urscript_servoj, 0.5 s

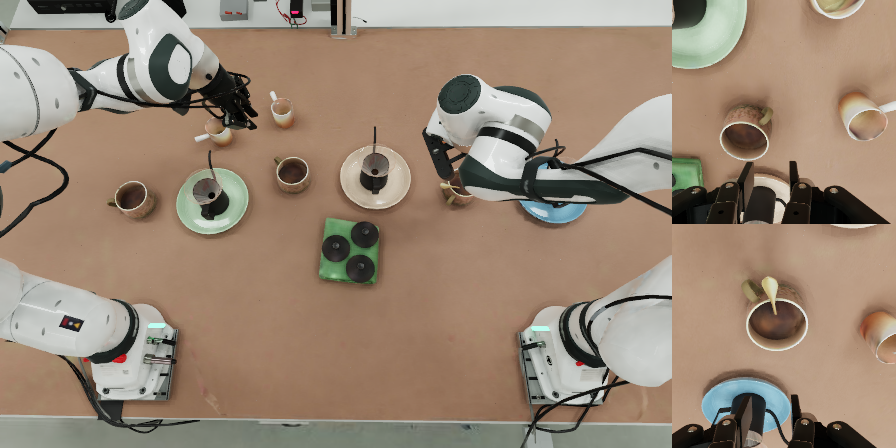R joints 44 -5 -4 -139 -30 121 -47, 388 -324 193, 16 -41 -90, 96 29 4, 36. L joints -15 3 -10 -128 -28 138 -94, 489 234 208, 0 -38 -93, 100 -2 1, 34. Camera -92 12 1041, 35 1 -94, 1 -100 -1
servoj([0.7742, -0.0928, -0.0756, -2.4287, -0.5255, 2.1168, -0.8167]) # right
rq_move(151) # right
servoj([-0.2675, 0.0553, -0.1761, -2.2426, -0.4963, 2.4042, -1.6338]) # left
rq_move(159) # left

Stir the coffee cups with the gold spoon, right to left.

servoj([0.7796, -0.0546, -0.0748, -2.4045, -0.4984, 2.1373, -0.9024]) # right
rq_move(153) # right
servoj([-0.2702, 0.0226, -0.1671, -2.2626, -0.4497, 2.3850, -1.7003]) # left
rq_move(158) # left
